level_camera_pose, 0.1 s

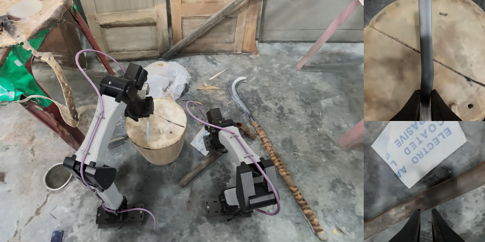R 129 866 387, -1 99 16, 98 -3 19, 12. L -152 658 434, 16 95 26, 99 -16 0, 11. Camera 968, -2 85 52, 100 2 0
R532716347499599516598497519012 L462665358516595526599484500011

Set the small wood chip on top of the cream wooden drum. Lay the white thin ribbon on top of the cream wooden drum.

R532716347497598518598499521010 L464666356519596522598480504000
